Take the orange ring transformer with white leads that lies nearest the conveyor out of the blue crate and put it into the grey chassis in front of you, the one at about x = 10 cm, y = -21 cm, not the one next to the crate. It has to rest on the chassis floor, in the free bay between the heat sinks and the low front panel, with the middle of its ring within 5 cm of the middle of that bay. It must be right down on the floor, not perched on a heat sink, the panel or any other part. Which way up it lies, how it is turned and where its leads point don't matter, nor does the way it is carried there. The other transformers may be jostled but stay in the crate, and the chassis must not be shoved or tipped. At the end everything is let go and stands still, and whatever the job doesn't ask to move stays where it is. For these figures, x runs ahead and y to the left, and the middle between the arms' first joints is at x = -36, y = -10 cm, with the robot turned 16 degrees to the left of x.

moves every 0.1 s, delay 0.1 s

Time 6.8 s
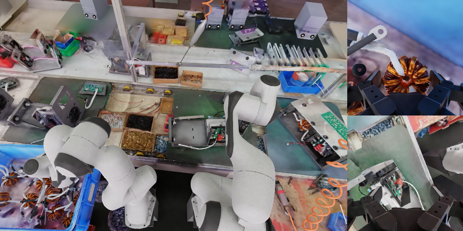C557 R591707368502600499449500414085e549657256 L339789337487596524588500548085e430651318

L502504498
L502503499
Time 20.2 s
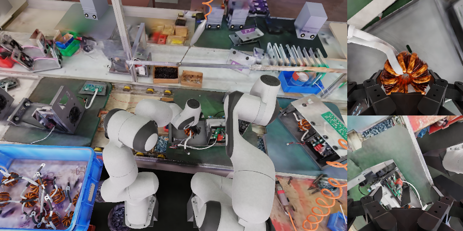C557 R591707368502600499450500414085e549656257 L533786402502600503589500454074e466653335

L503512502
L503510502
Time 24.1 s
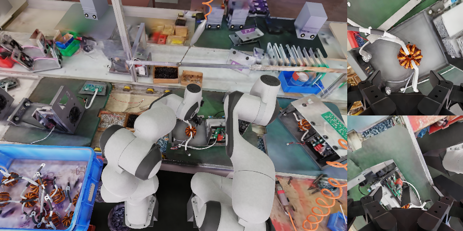C557 R591707368502600499450500414085e549656257 L531758403502600501588499453085e470646311

L496496498
L499496499
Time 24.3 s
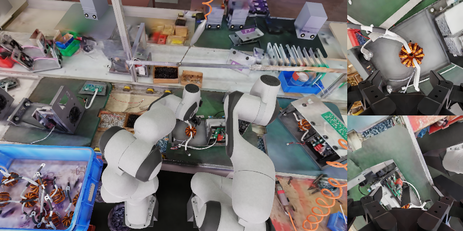C557 R591707368502600499450500414085e549656257 L529758402502600501588499453085e471646309

L501498500
L503500500
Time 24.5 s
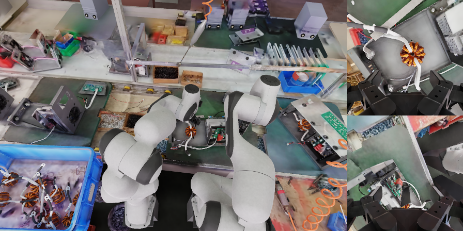C557 R591707368502600499450500414085e549656257 L528757402501600502589500454085e471646307

L504502501
L504503501
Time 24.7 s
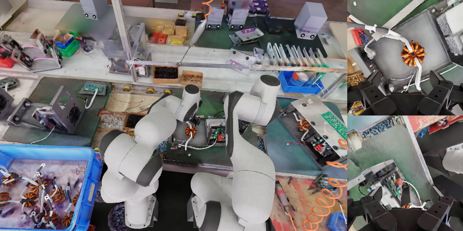C557 R591707368502600499450500414085e549656257 L528756402501600503589501454085e471646306

L503503501
L503503501
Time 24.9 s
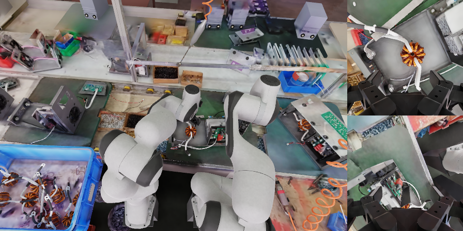C557 R591707368502600499450500414085e549656257 L529756402501600503588501453085e471646306

L503502501
L503502501
L503502501
L502502501
L502502502
L502502502
L502501502
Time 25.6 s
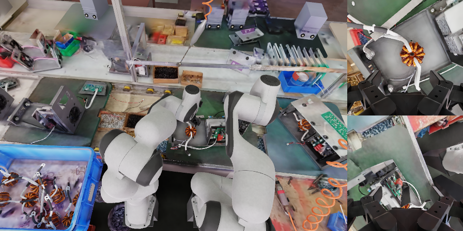C557 R591707368502600499450500414085e549656257 L529757402501600503588500453085e471646307

L502500502
L501498502
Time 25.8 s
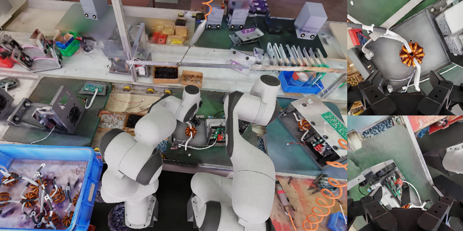C557 R591707368502600499450500414085e549656257 L529757402502600502588500453085e471646307

L501497502
L500498501
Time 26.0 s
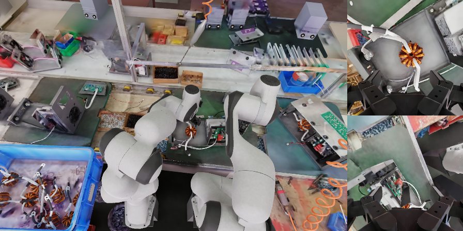C557 R591707368502600499450500414085e549656257 L529757402502600502588499453085e471646308

hold
hold
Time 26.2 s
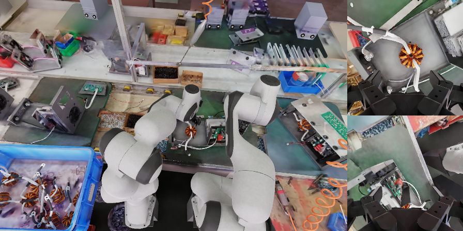C557 R591707368502600499450500414085e549656257 L530757402502600503588499453085e471646308

done
